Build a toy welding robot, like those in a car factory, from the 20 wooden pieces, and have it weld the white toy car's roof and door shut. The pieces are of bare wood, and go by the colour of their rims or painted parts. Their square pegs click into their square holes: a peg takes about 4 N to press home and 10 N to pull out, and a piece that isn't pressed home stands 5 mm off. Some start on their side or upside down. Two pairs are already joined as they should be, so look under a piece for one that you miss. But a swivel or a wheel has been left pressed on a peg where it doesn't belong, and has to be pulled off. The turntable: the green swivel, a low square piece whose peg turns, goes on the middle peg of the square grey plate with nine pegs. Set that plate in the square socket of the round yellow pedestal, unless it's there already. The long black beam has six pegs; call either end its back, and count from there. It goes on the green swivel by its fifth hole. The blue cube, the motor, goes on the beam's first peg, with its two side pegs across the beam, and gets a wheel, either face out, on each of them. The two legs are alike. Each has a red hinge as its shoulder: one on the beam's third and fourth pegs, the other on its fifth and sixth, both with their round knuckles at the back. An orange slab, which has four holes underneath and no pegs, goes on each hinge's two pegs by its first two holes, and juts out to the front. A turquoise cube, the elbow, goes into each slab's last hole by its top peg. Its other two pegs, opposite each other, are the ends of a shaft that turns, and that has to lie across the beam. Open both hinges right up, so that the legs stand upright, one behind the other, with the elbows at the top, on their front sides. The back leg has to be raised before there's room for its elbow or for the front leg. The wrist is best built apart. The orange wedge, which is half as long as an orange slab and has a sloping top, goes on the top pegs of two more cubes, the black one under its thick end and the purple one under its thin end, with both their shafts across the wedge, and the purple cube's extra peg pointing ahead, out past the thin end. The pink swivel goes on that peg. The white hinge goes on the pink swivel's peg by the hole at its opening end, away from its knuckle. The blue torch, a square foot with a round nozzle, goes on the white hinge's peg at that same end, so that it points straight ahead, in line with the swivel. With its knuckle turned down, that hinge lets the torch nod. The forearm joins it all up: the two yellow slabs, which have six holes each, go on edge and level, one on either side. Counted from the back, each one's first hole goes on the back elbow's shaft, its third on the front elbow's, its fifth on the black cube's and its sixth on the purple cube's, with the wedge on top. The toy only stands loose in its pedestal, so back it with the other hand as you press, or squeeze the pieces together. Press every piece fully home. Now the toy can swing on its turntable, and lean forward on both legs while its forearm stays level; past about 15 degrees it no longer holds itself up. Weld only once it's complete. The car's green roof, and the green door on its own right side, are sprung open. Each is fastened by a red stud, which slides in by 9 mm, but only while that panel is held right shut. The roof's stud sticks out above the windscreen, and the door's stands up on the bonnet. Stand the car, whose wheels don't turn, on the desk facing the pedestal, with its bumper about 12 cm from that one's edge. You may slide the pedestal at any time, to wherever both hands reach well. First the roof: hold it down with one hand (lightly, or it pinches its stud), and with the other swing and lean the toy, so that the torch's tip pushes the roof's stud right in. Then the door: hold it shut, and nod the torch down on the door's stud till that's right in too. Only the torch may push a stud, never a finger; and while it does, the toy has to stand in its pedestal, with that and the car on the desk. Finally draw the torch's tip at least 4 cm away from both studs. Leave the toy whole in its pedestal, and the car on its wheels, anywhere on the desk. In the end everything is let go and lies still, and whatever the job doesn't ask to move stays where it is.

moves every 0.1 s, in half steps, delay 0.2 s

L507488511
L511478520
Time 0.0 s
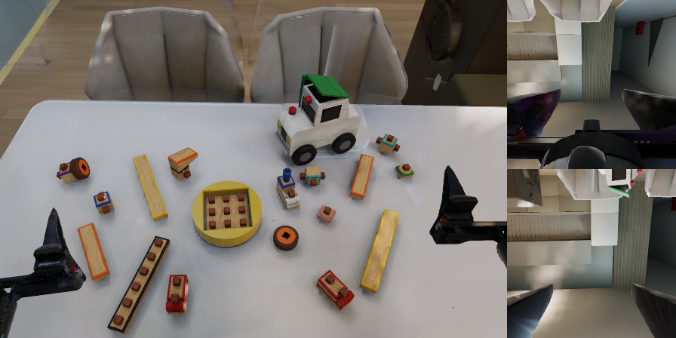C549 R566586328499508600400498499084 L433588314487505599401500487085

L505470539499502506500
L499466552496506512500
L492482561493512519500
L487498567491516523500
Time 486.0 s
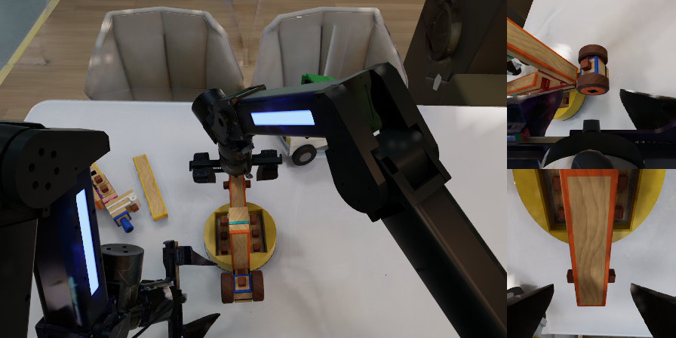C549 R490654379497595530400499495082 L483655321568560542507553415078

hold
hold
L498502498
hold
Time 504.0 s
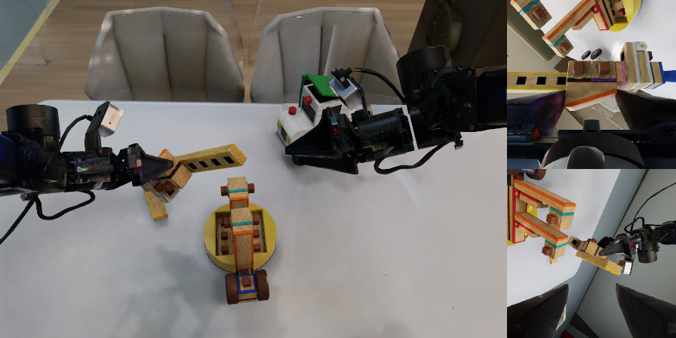C549 R512600346411545510455419463050 L461620359574547547434562542063

R455504508501500508500 L544450490545530508490
R477506507 L542452489545530508490
R493506507 L542454487545528508490
R499502506 L538456487545528510490
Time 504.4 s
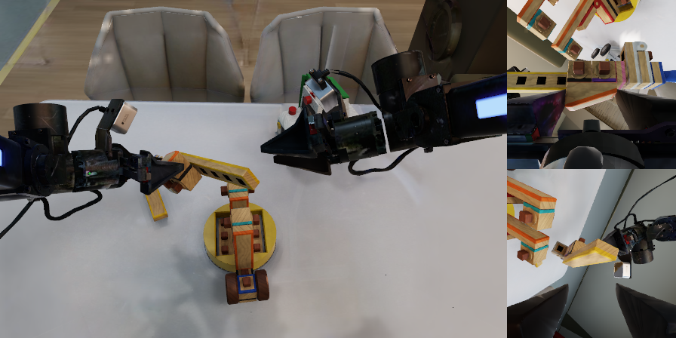C549 R503600346407537508463415463050 L467616356577543546437545563063

R499504504 L538456489545528508490
R499504504 L538456489545528508490
R500504502 L542454485545528508490
L543452484547528508490
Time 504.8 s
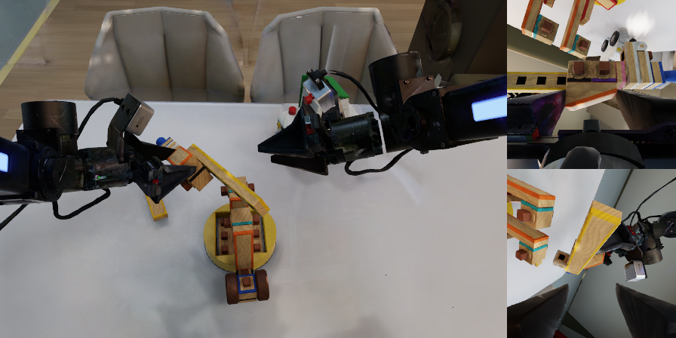C549 R502600347407537509463415463050 L473612354580540545444524579063

L543454484547528508490
L538458487546526506490
L536458487546526506490
L534460486542524506490
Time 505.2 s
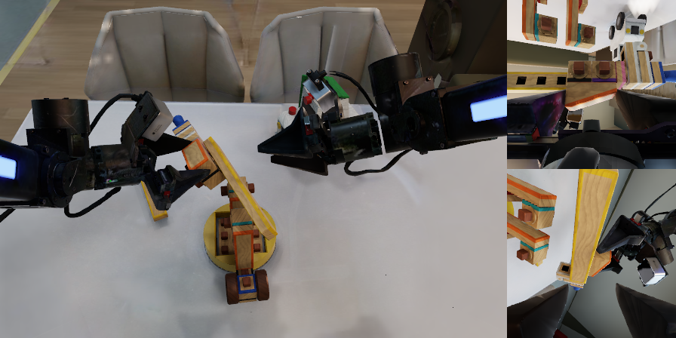C549 R502601347407537509463415463050 L479608351583536542455499589063

L534462486538522505490
L528466488530518502490
L524468489518512498490
L519472490511508495490
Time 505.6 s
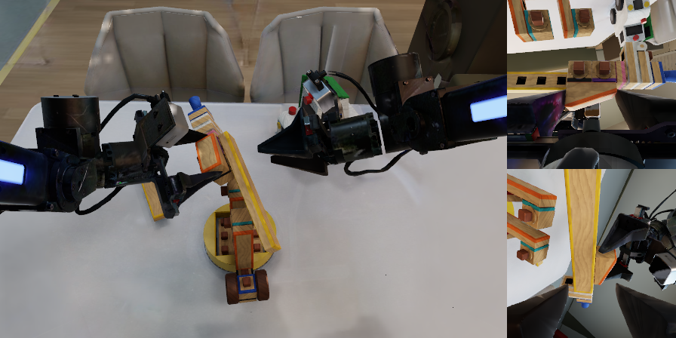C549 R502601347407537509463415463050 L484604350585533540464480591063

L519474490509506495490
L519474492506506497490
L519474494506504497490
L515476496504504497490
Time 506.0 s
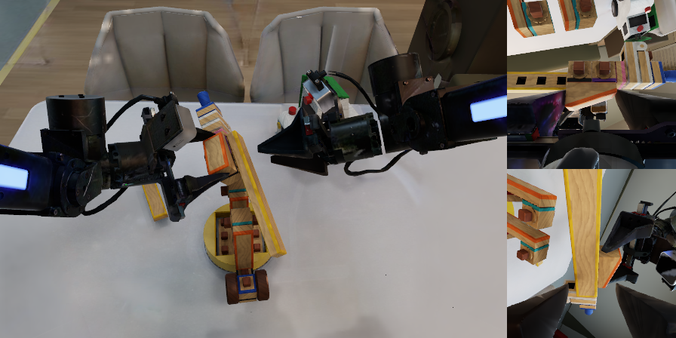C549 R502601347407537509463415463050 L487602348587531539468474591063

L510478497504504497490
L506482499504504497490
L504482499504504497490
L504482499506504497490
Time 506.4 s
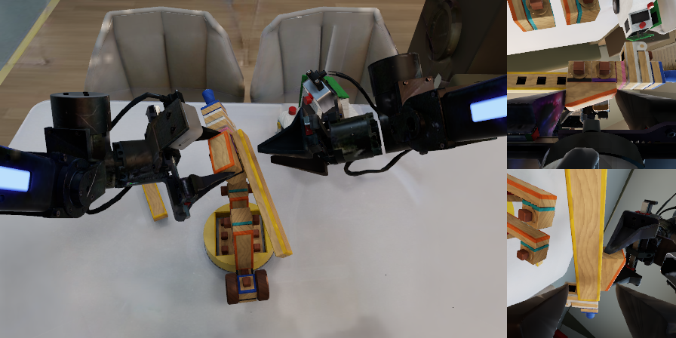C549 R502601347407537509463415463050 L489601347587531539468474591063

L504484499504504497490
L504482501504504497490
L504486499504504497490
L504488499
L502492500
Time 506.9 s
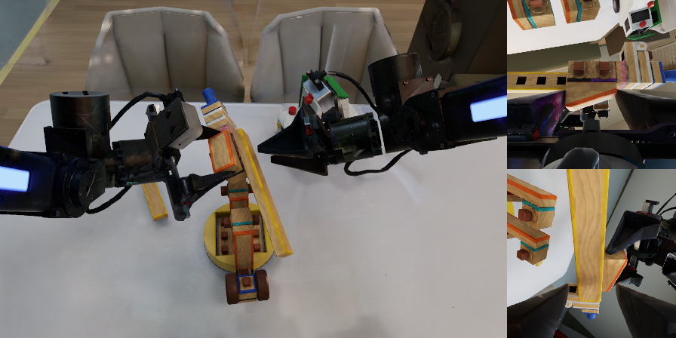C549 R502601347407537509463415463050 L489601347587530539468474591063

L502496500
hold
hold
hold
